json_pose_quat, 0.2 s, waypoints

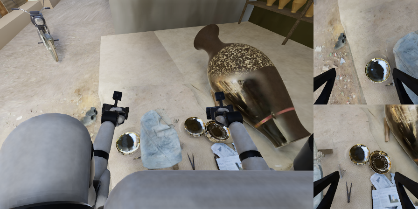R 599 -281 592, 76 -13 -64, -1 -98 20, 89. L 597 292 597, 76 16 -64, 0 -97 -24, 89. Base. Camera 62 61 1203, 69 0 -72, 0 -100 0
{"right": {"position": [0.599, -0.281, 0.592], "rotation": [0.091, 0.904, 0.038, 0.415], "gripper": 0.089}, "left": {"position": [0.597, 0.292, 0.597], "rotation": [0.111, -0.903, 0.050, -0.412], "gripper": 0.089}, "base": [0.000, 0.000, 0.000]}

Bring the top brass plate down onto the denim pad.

{"base": [0.019, -0.006, 0.008]}
